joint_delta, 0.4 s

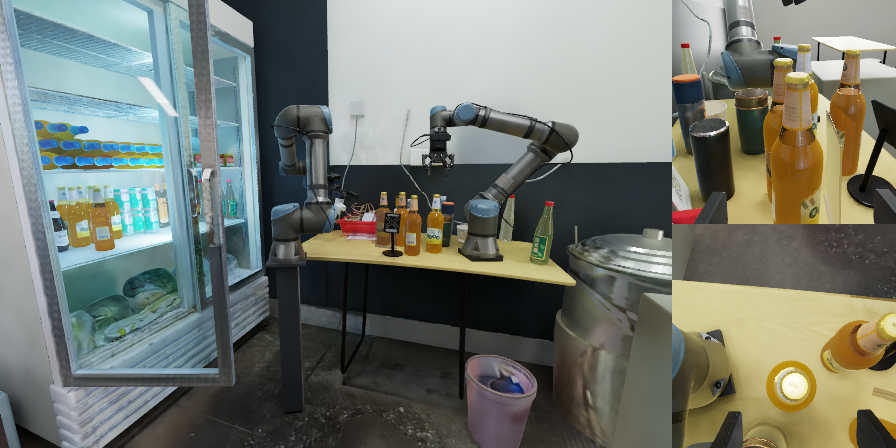R joints -20 -50 -114 -108 109 -95, 107 -257 299, -33 10 -94, 26 97 1, 70. L joints -88 -102 -110 -121 36 158, 337 91 175, -51 -82 -24, -85 53 0, 88. Camera -1278 287 362, 98 -6 -20, -6 -100 -1

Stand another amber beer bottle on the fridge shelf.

R500500500500500500501 L407441549465484533500
